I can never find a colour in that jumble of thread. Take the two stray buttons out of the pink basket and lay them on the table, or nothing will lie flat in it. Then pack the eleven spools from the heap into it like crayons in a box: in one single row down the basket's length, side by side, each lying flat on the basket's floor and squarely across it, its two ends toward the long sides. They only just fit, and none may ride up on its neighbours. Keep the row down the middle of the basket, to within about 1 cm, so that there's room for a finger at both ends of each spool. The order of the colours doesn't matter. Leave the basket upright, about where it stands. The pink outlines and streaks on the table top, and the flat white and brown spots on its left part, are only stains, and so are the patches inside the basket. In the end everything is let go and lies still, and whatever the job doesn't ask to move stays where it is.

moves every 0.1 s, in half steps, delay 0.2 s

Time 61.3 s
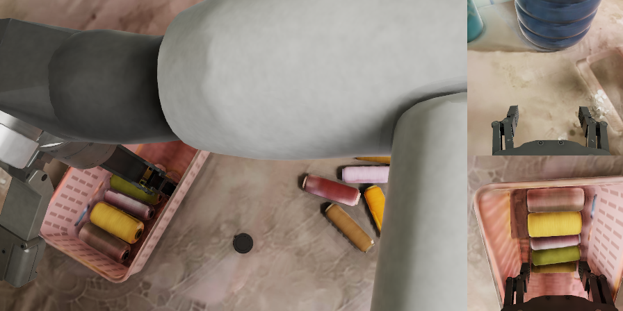C573 R444664286500600500414500550060e515564274 L355612303545560566584498445072e340581180

R516422500
R550454498504504505500
R576484495506510509500
R605506489506512509505
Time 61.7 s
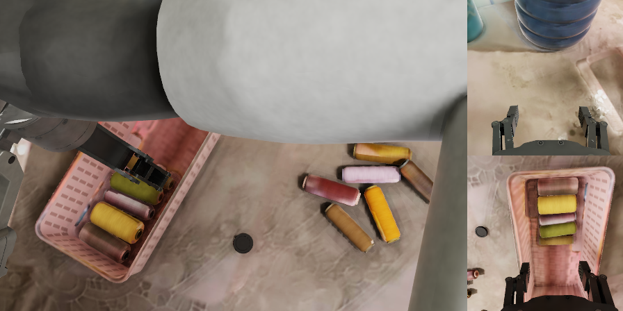C573 R448649286499600501414499551060e522555271 L355612303545560566584498445072e340581180

R619514486508512510505e621488436
R628518482508514510500
R626518481506514509500
R625520480506514509500
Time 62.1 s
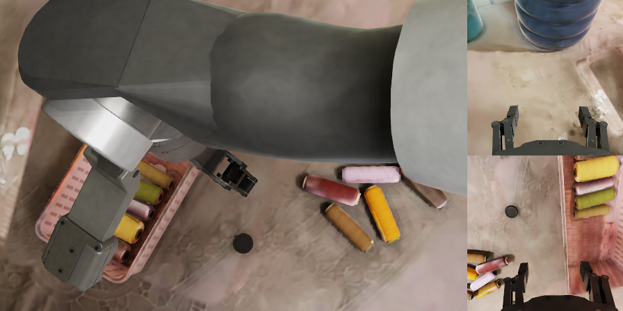C573 R469650285492599508420489558064e544553260 L355612303545560566584498445072e340581180

R625518483508514510500e602526370
R622518481505514510500e589536358
R617520480504516512500
R598520485505514510500
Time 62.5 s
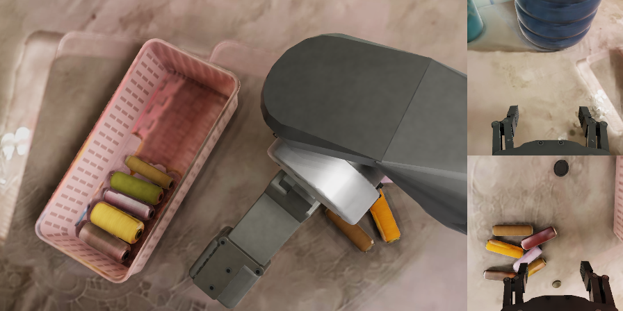C573 R495653283486598515427479565064e566555237 L355612303545560566584498445072e340581180

R581518486505512508500
R546520493502506504500
R521524496
R505516496e502512497
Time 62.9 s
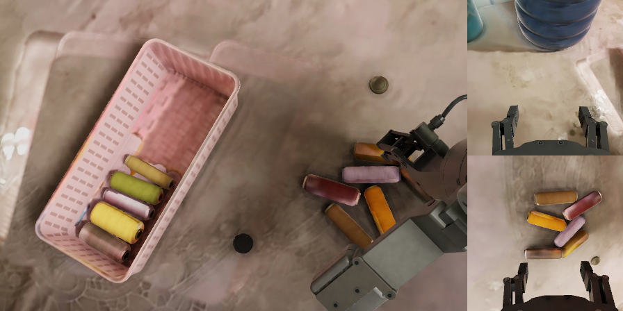C573 R514657280481596520434472570064e575560214 L355612303545560566584498445072e340581180

R500508496e500510496
hold
hold
hold
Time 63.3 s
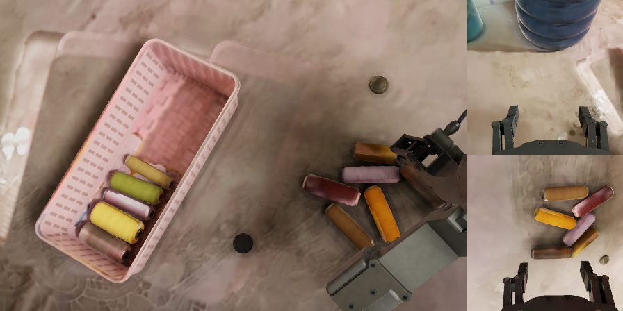C573 R515659280481596520434472570064e575562212 L355612303545560566584498445072e340581180

hold
R499506502
R498512503
R496516502
R497520501
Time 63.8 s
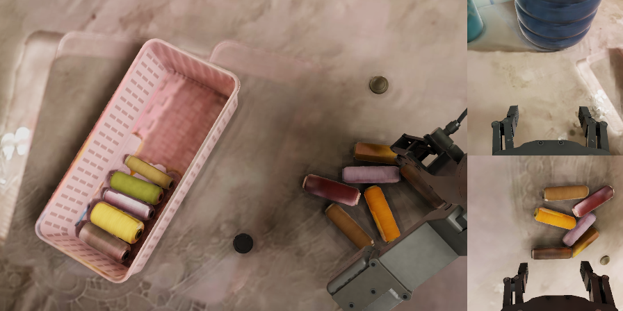C573 R515660280481596520434472570064e575562213 L355612303545560566584498445072e340581180

R497520501
R496520500
R495518501
R496518500
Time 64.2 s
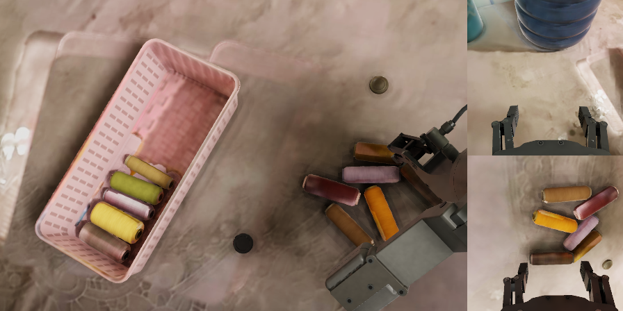C573 R515663281481596521434472570064e575563215 L355612303545560566584498445072e340581180

R498512499500498500484
R499506497500498500484
R499502497500500500490
R499502497499500502495
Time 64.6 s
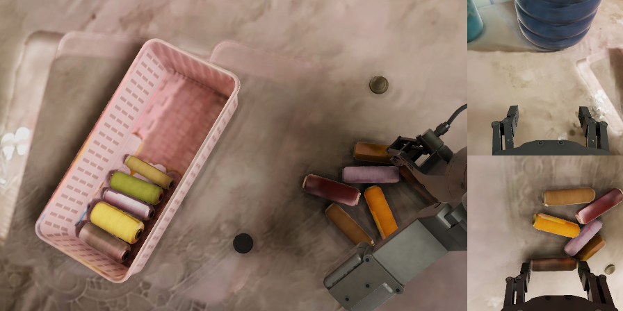C573 R514666282481596521434472569057e574563217 L355612303545560566584498445072e340581180

R499502497499500502495
R499502497500500500495
R499502497500500500505
hold
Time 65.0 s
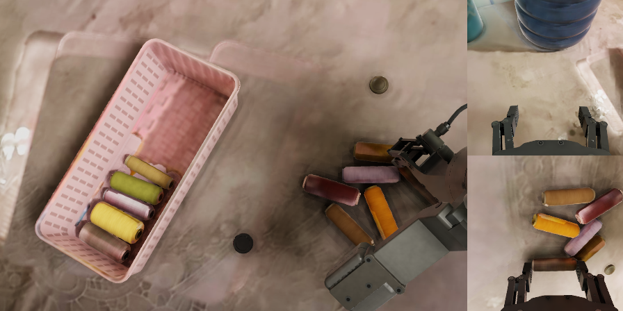C573 R514666282481596521434472569055e574563217 L355612303545560566584498445072e340581180

hold
R501488498
R504476498
R495468501
R484468507
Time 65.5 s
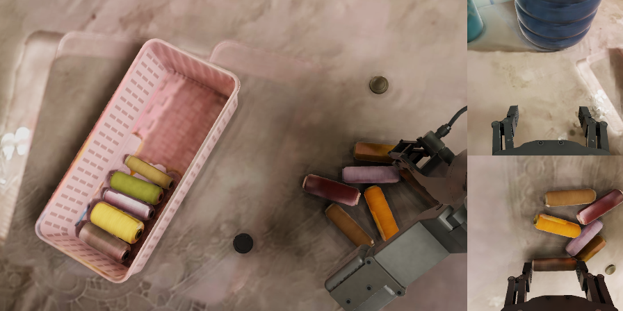C573 R514665281481596520434472570055e574563217 L355612303545560566584498445072e340581180

R453470511498494496500
R426474514495488492500
R395470518496484491500e461504610
R383468520493484489500e444510623
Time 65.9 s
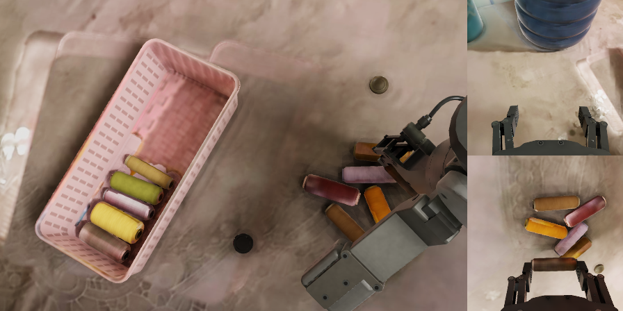C573 R509660281483597518432475569055e573562222 L355612303545560566584498445072e340581180

R370466521491484492500
R373468523494484491500
R376468523495484490500
R374468522492484490500
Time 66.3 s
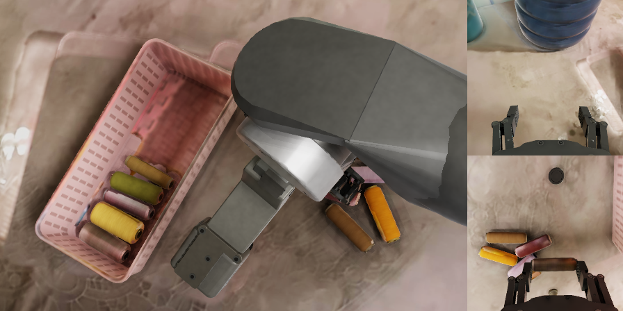C573 R485654285489599510424485563055e560562246 L355612303545560566584498445072e340581180

R378468524494486491500
R379468525494486491500
R401474520495488492500e386468548
R423480519497492493500e404462531
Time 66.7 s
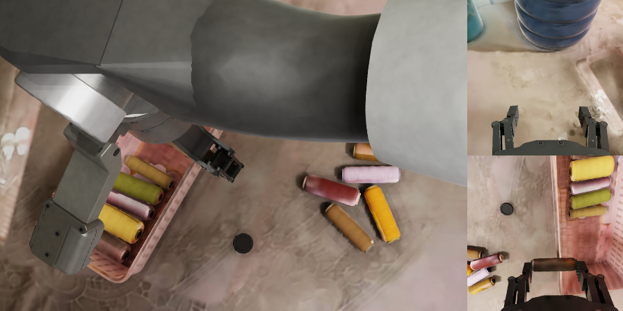C573 R460648288496600502416496555055e537560266 L355612303545560566584498445072e340581180

R462500517499496495500
R482514510
R496514502e487490502
R498504499e491486499
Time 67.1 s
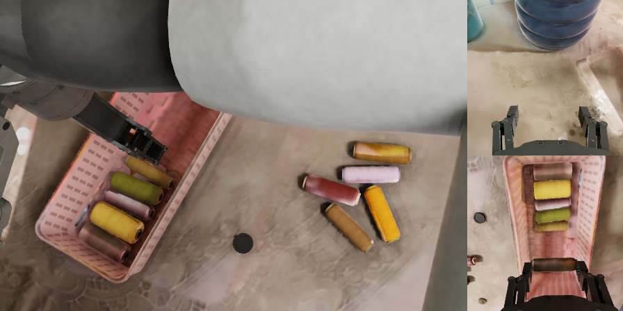C573 R447646290500600500414500550055e520556272 L355612303545560566584498445072e340581180

R502498504
hold
hold
R499510502
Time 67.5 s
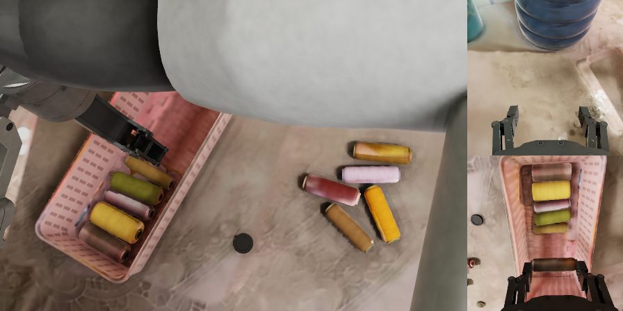C573 R447648290500600499414500551055e519556272 L355612303545560566584498445072e340581180

R501524505
R504552505
R504570505e487528506
R504566500e485526505
R503552499
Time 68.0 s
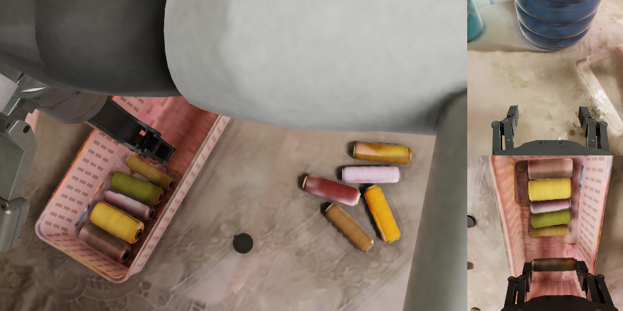C573 R447655292500600500414500550055e518558273 L355612303545560566584498445072e340581180

R499540497
R499532495
R497518493
R495510490
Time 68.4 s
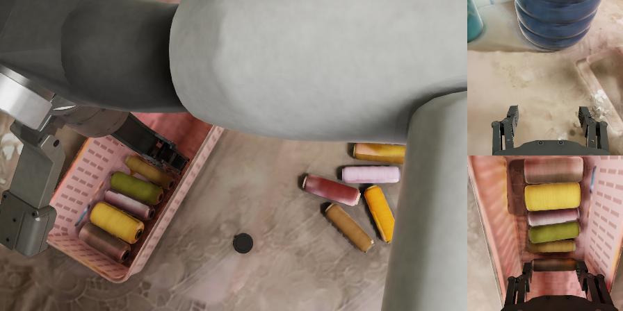C573 R447665292500600500414500550055e516563273 L355612303545560566584498445072e340581180

R495504492500500500514
R497504493500498500505
hold
hold
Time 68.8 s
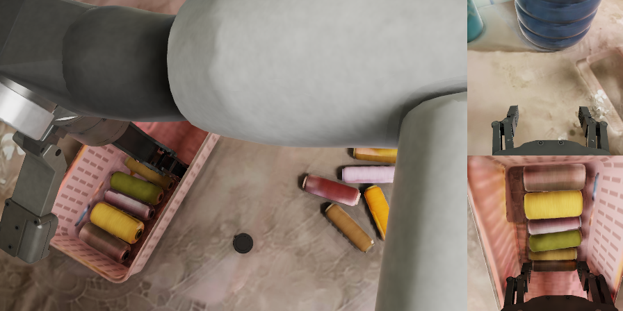C573 R447666291500600500414500550060e515564274 L355612303545560566584498445072e340581180

hold
hold
R500488500
R500476500
R498444503
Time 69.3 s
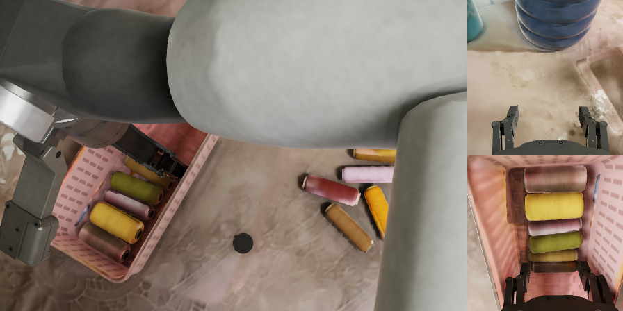C573 R447666290500600500413500550060e515563274 L355612303545560566584498445072e340581180

R500420504
R510418506
R521426504
R553460502502492501500
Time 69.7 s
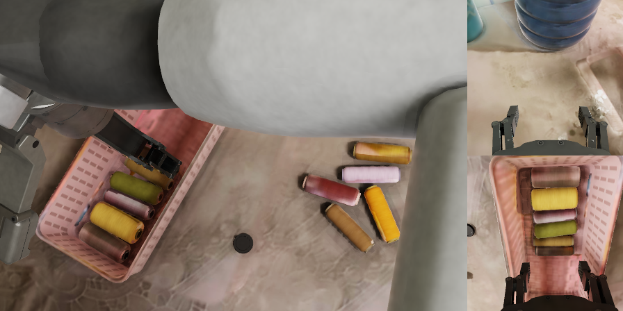C573 R447655290501600499413501550060e518558273 L355612303545560566584498445072e340581180

R578490503502484501500
R608512500501482498505
R619520497500482500505e583476459
R624524496498482499500e583480452
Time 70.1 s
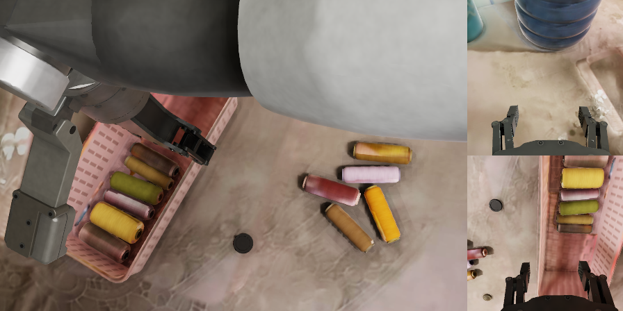C573 R459649290500600500409500542060e529552268 L355612303545560566584498445072e340581180

R628522498499482497500
R623522498500482500500
R621522497500484500500
R603520497500486500500
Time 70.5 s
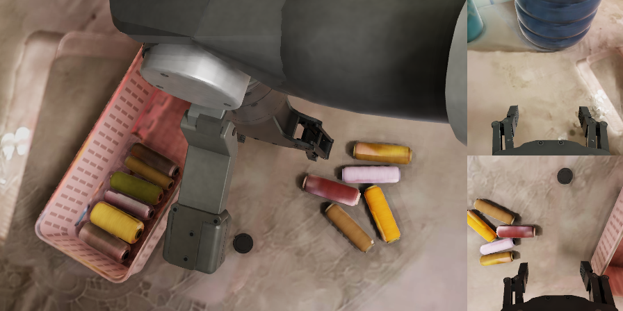C573 R484654290500600500404500528064e546549259 L355612303545560566584498445072e340581180

R583518499500488500500
R548520499e530526474
R522524502e516532489
R503514499
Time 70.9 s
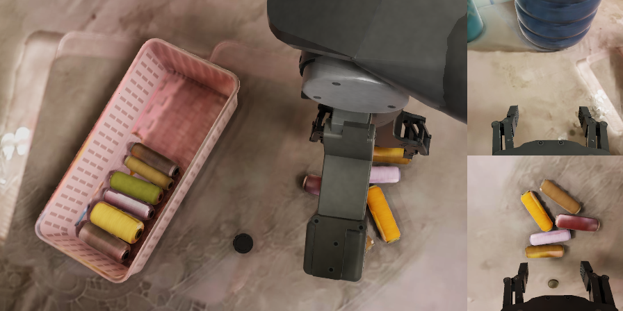C573 R503659289500600500402500517064e557550249 L355612303545560566584498445072e340581180

hold
R500498504
R500498504
hold
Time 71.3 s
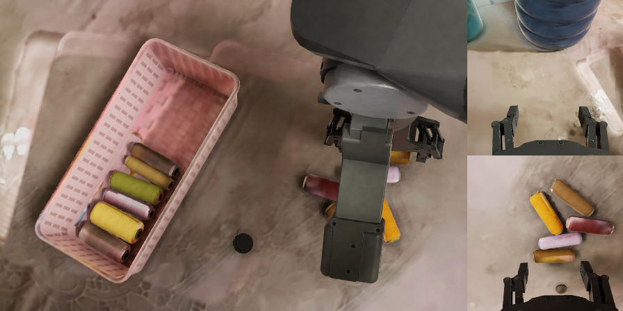C573 R505661289500600500402500518064e558554248 L355612303545560566584498445072e340581180

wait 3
R500506500
R500514500
R500518500
R501520498498498499500
